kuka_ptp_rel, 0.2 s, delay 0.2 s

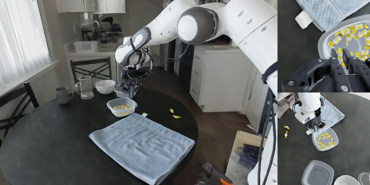R joints -10 49 -9 -77 10 127 27, 717 -211 123, 3 1 -100, 75 67 3, 17. Camera 125 546 562, 53 -75 -40, -82 -57 -2

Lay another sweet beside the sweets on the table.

PTP_REL {A1 0.20, A2 0.85, A3 0.12, A4 1.39, A5 0.10, A6 -0.08, A7 0.48}
GRIP(17.1)
